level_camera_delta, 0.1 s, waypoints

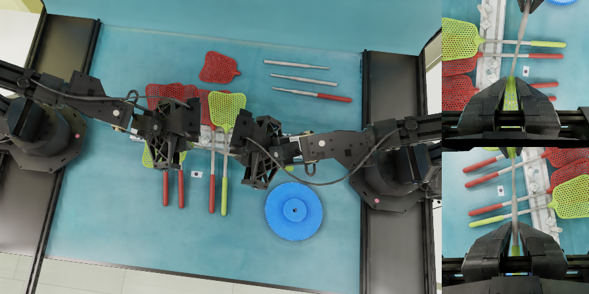R 53 731 200, -55 82 16, 24 -3 97, 8. L -62 732 227, 52 85 1, -1 1 -100, 8. Camera 897, 1 96 29, 100 -1 0

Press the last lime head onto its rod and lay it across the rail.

R501500509498492504492 L501497503499508497492
